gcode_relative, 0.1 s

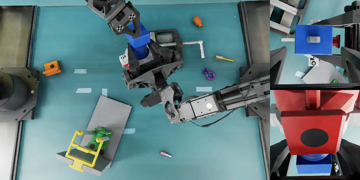R 89 -1 223, 91 41 -9, -40 91 12, 48. L 110 21 286, -11 -49 -86, -83 -43 35, 75. Camera -142 2 673, 23 2 -97, -1 -100 -2

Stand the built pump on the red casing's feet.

T1 G91 G1 X0.0 Y0.0 Z0.0 A0.0 B0.0 C0.0 S35.6
T2 G91 G1 X-0.8 Y-0.9 Z-2.2 A-0.1 B-0.1 C-0.1 S76.2
